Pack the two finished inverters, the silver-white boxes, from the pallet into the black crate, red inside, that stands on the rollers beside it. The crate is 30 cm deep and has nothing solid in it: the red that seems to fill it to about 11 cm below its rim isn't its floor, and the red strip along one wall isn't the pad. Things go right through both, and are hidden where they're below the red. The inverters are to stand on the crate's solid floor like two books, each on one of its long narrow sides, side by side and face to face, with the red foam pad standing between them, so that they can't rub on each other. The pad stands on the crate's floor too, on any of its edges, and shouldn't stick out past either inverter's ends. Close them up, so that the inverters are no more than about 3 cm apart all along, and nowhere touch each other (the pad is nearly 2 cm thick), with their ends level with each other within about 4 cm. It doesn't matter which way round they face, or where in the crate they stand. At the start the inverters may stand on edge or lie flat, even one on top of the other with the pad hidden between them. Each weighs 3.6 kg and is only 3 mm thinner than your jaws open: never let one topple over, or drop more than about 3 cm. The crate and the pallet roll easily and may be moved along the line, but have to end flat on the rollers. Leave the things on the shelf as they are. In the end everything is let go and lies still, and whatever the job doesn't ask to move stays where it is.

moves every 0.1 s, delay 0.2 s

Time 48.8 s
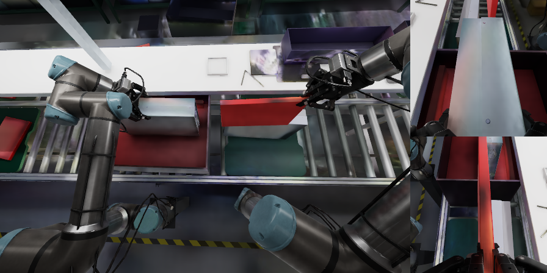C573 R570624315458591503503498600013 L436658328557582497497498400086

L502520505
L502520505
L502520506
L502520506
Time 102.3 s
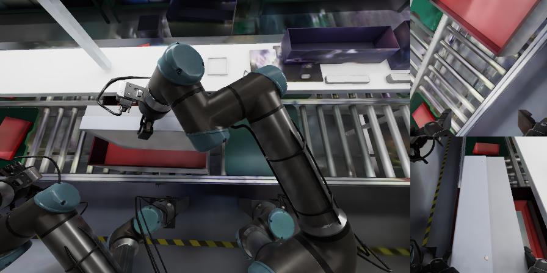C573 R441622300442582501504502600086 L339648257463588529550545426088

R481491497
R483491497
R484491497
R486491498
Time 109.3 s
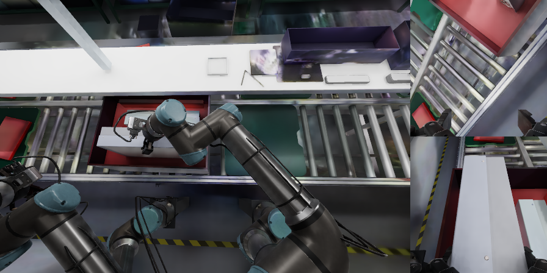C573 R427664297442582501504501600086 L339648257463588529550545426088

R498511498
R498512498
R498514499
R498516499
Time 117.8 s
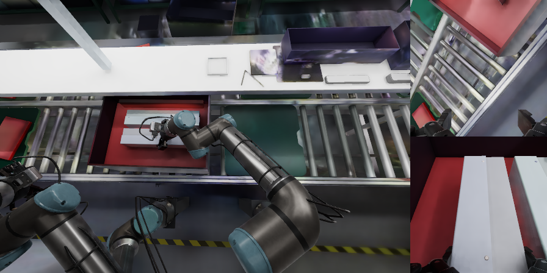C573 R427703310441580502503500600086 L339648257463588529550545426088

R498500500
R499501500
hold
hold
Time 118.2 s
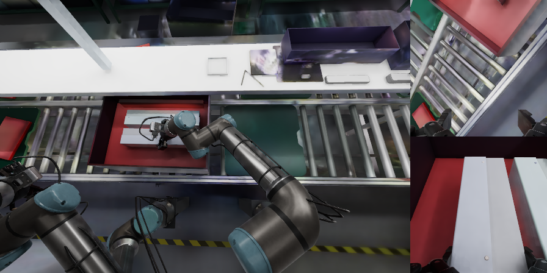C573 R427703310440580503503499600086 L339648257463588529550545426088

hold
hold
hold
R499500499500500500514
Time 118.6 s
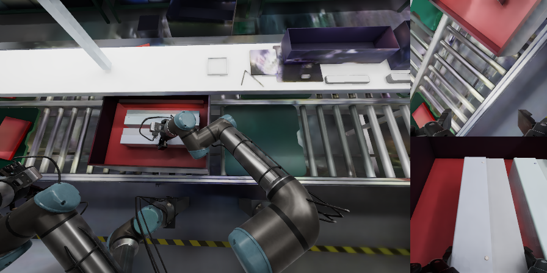C573 R427703310440580503503499600086 L339648257463588529550545426088

hold
hold
hold
hold
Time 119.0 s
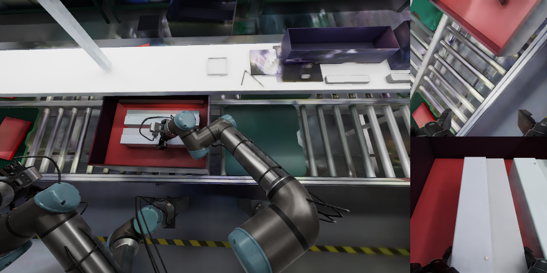C573 R427703310440580503503499600086 L339648257463588529550545426088

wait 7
R500495500
R500490500
R500485500
R500480500
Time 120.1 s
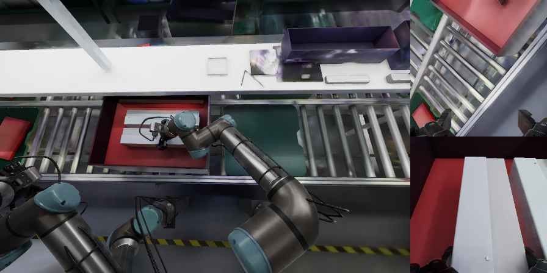C573 R427704310440580503503499600088 L339648257463588529550545426088

R500476501
R500474501
R500473501
R500476501
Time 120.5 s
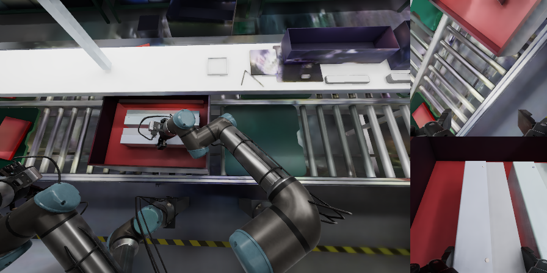C573 R427700310440580503503499600088 L339648257463588529550545426088

R500476502
R500476503
R500475504
R500473505
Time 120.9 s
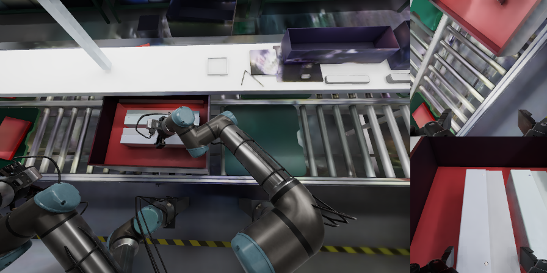C573 R427695310440580503503499600088 L339648257463588529550545426088

R500472505
R500475505
R501475505
R501474505
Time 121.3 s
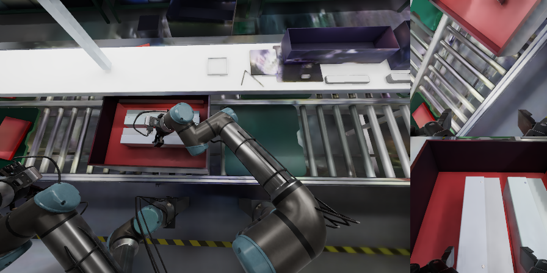C573 R427690311440580503503499600088 L339648257463588529550545426088

R501474505
R501479504
R501485502
R501490502
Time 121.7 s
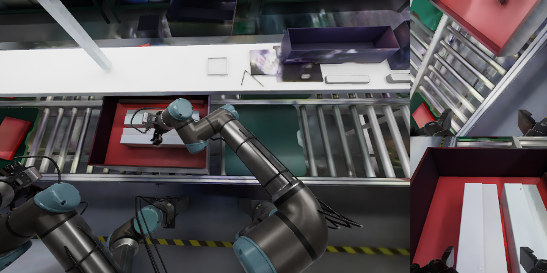C573 R427684312440580503503499600088 L339648257463588529550545426088

R501493501
R500495501
R500496501
R500496501
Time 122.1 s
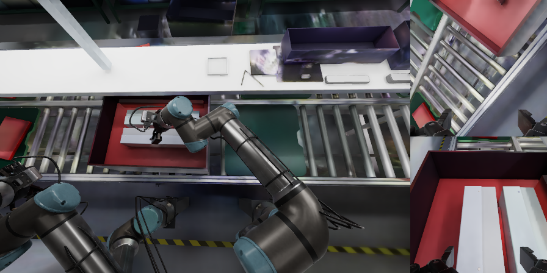C573 R427682313440580503503499600088 L339648257463588529550545426088

R500497501
R501499500
R500500500
hold
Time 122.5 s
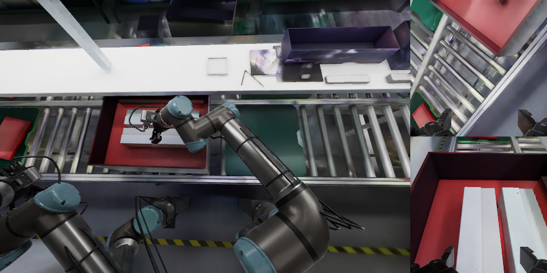C573 R427681313440580503503499600088 L339648257463588529550545426088

hold
hold
hold
hold
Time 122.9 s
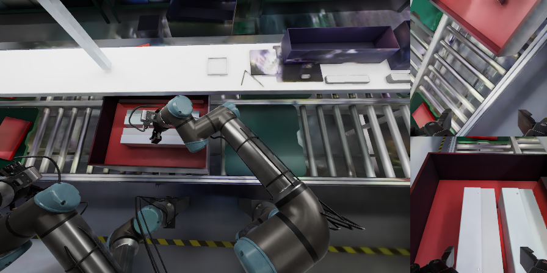C573 R427681313440580503503499600088 L339648257463588529550545426088

hold
hold
hold
hold
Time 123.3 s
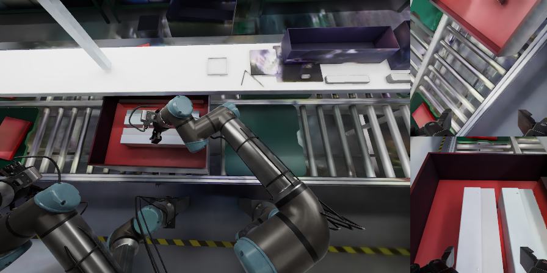C573 R427681313440580503503498600088 L339648257463588529550545426088

hold
hold
hold
hold
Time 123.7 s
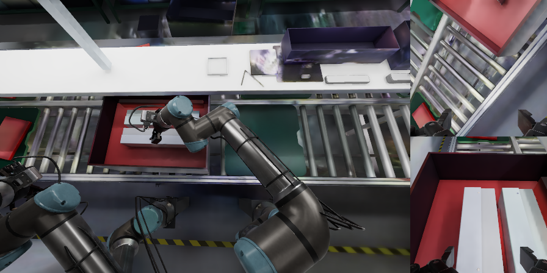C573 R427681313440580503503499600088 L339648257463588529550545426088

done
